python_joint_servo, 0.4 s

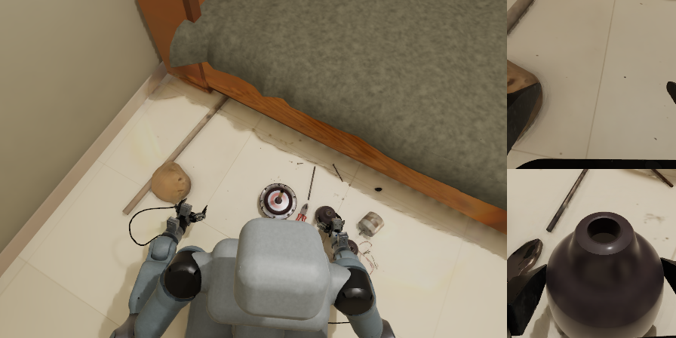R joints -97 61 24 85 22 8 -5, 318 -321 59, 80 14 -59, 17 -99 0, 92. L joints 120 -61 -47 -115 -26 8 15, 291 322 221, 78 -22 -59, -25 -97 3, 101. Camera 18 47 1515, 33 2 -94, 8 -100 1
right.servo_j([-1.689, 1.069, 0.426, 1.478, 0.392, 0.131, -0.095])
right.gripper.move(0.092)
left.servo_j([2.086, -1.068, -0.823, -2.008, -0.453, 0.131, 0.259])
left.gripper.move(0.101)

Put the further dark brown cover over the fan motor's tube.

right.servo_j([-1.818, 0.983, 0.479, 1.794, 0.411, -0.025, -0.074])
right.gripper.move(0.051)
